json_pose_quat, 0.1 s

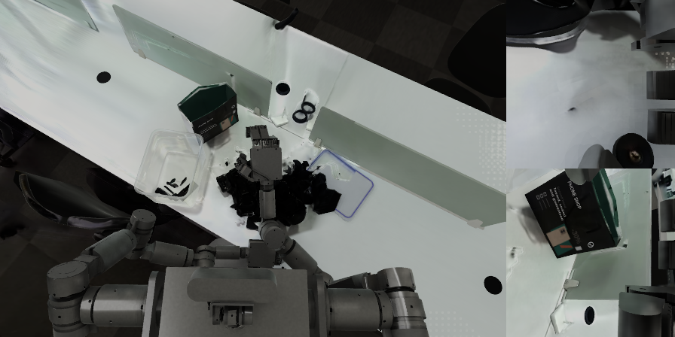R 498 -17 369, 58 44 -68, -80 46 -38, 55, tips -59 -59 141, -73 -122 139, -49 -141 138, -6 -90 63. L 188 -106 11, 25 7 -97, 39 -92 4, 32, tips -57 88 123, -60 125 120, -37 149 126, -11 105 32. Camera 46 -25 1348, 35 -1 -94, 2 -100 1
{"right": {"position": [0.498, -0.017, 0.369], "rotation": [0.398, -0.518, 0.757, 0.020], "gripper": 0.055, "thumb": [-0.059, -0.059, 0.141], "index": [-0.073, -0.122, 0.139], "middle": [-0.049, -0.141, 0.138], "ring": [-0.006, -0.090, 0.063]}, "left": {"position": [0.188, -0.106, 0.011], "rotation": [0.008, -0.971, -0.202, -0.129], "gripper": 0.032, "thumb": [-0.057, 0.088, 0.123], "index": [-0.060, 0.125, 0.120], "middle": [-0.037, 0.149, 0.126], "ring": [-0.011, 0.105, 0.032]}}

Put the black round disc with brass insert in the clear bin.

{"right": {"rotation": [0.398, -0.517, 0.757, 0.021], "gripper": 0.057, "thumb": [-0.059, -0.060, 0.140]}, "left": {"position": [0.188, -0.107, 0.011], "gripper": 0.034, "thumb": [-0.057, 0.089, 0.122]}}
